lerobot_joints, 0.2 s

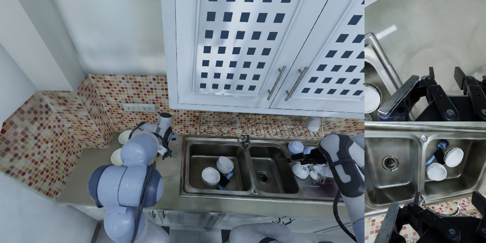R joints 7 -34 -46 -130 0 105 -37, 339 -500 566, 24 33 -91, -8 94 32, 88. L joints -24 -1 19 -133 8 119 18, 444 239 377, -21 14 -97, 47 88 3, 41. Camera -105 68 1345, 67 3 -74, 5 -100 0
{"right_j1.pos": 6.6, "right_j2.pos": -34.3, "right_j3.pos": -46.2, "right_j4.pos": -129.6, "right_j5.pos": 0.4, "right_j6.pos": 105.1, "right_j7.pos": -36.8, "right_grip.pos": 100, "left_j1.pos": -23.9, "left_j2.pos": -1.5, "left_j3.pos": 19.1, "left_j4.pos": -132.9, "left_j5.pos": 8.2, "left_j6.pos": 119.1, "left_j7.pos": 18.0, "left_grip.pos": 46}

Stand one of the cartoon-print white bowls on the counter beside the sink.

{"right_j1.pos": 6.6, "right_j2.pos": -34.3, "right_j3.pos": -46.2, "right_j4.pos": -129.6, "right_j5.pos": 0.4, "right_j6.pos": 105.1, "right_j7.pos": -36.8, "right_grip.pos": 100, "left_j1.pos": -28.5, "left_j2.pos": -1.0, "left_j3.pos": 14.6, "left_j4.pos": -135.3, "left_j5.pos": 4.9, "left_j6.pos": 123.1, "left_j7.pos": 15.9, "left_grip.pos": 46}
